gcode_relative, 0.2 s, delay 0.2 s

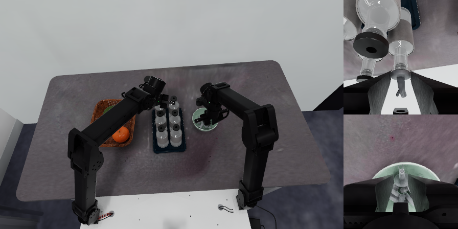R 350 -231 58, -6 -2 -100, -27 96 -1, 23. L 444 8 163, 56 -20 -80, 34 94 1, 33. Camera -93 -15 920, 51 -3 -86, -9 -100 -1

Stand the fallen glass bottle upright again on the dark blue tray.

T1 G91 G1 X0.1 Y-0.2 Z-5.6 A-0.1 B0.0 C1.0 S22.0
T2 G91 G1 X-0.1 Y-0.3 Z-0.1 A0.0 B0.0 C0.0 S0.0
